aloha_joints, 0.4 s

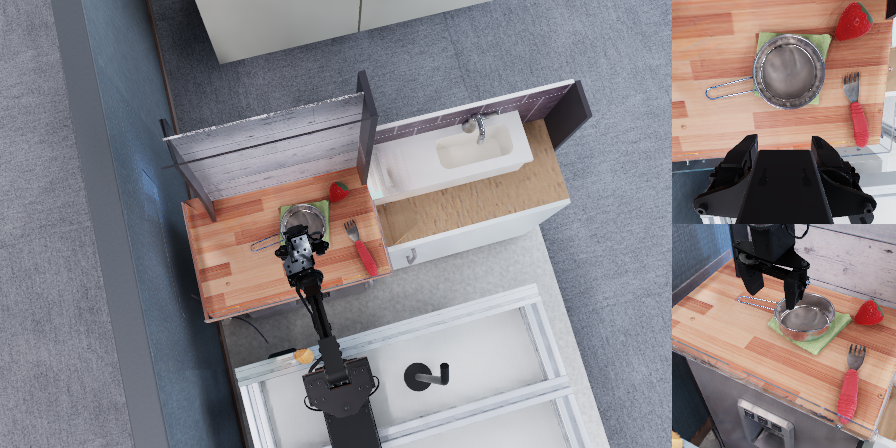R joints 2 -5 31 -1 59 7, 262 7 119, 6 -2 -100, -8 -100 1, 51. Camera 42 3 1438, 19 -5 -98, -25 -97 0
[0.031, -0.084, 0.542, -0.012, 1.032, 0.121, 1.00]

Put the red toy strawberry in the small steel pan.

[-0.065, 0.064, 0.403, 0.000, 1.052, 0.130, 1.00]
